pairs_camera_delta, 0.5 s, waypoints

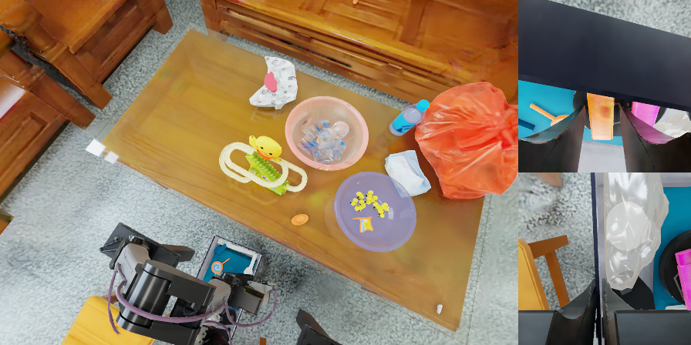R -154 503 768, -58 1 81, 39 -88 29, 5. L -97 389 835, 13 36 92, -12 93 -34, 33. Camera 986, 0 -32 -95

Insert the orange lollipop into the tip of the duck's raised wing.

R: position x=+0 y=+0 z=+0 rotation rx=-0.2 ry=+0.0 rz=+0.3 grip=-5 | L: position x=+1 y=-27 z=-44 rotation rx=-0.3 ry=+3.2 rz=+9.3 grip=-1
